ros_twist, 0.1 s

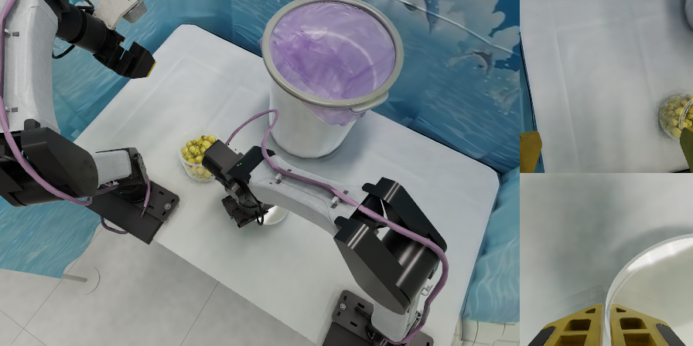R 78 46 40, -1 3 -100, 86 -50 -3, 3. L 198 384 253, 50 -11 -86, -19 -98 2, 94. Camera -99 -69 758, 35 18 -92, 49 -87 1

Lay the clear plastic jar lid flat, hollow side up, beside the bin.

right_twist: {linear: {x: 0.001, y: -0.001, z: -0.032}, angular: {x: 0.03, y: 0.00, z: 0.01}}
right_gripper: {position: 0.000}
left_twist: {linear: {x: 0.003, y: -0.001, z: 0.008}, angular: {x: 0.00, y: 0.00, z: 0.00}}
left_gripper: {position: 0.094}
